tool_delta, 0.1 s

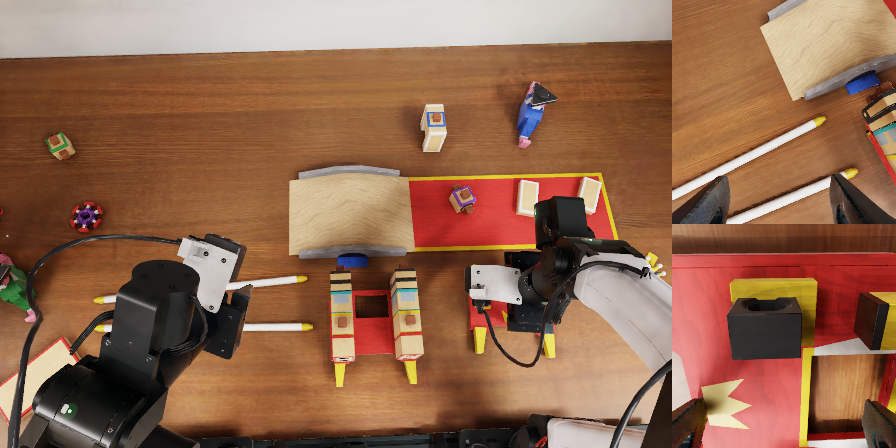R 293 768 171, 0 100 5, 6 -5 100, 76. L -135 597 147, 23 75 62, 94 0 -34, 49. Camera 793, 0 93 36, 100 0 0

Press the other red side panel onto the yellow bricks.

R500484481508500500501 L500500500500500500501
